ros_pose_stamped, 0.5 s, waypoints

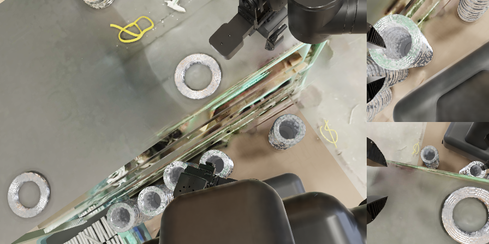R 423 -181 94, 0 0 -100, 89 45 -1, 43. L 172 90 -427, 1 -1 -100, -82 57 -1, 44. Camera 147 -58 853, 19 14 -97, -30 -94 -19
right_pose: {position: {x: 0.4228, y: -0.1810, z: 0.0940}, orientation: {x: -0.523, y: -0.853, z: 0.003, w: 0.001}}
right_gripper: {position: 0.0434}
left_pose: {position: {x: 0.1719, y: 0.0898, z: -0.4266}, orientation: {x: -0.464, y: 0.886, z: -0.008, w: 0.001}}
left_gripper: {position: 0.0437}

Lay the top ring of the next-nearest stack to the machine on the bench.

right_pose: {position: {x: 0.4231, y: -0.1807, z: 0.0944}, orientation: {x: -0.523, y: -0.853, z: 0.003, w: 0.001}}
right_gripper: {position: 0.0442}
left_pose: {position: {x: 0.1728, y: 0.0912, z: -0.4411}, orientation: {x: -0.464, y: 0.886, z: -0.004, w: 0.000}}
left_gripper: {position: 0.0447}
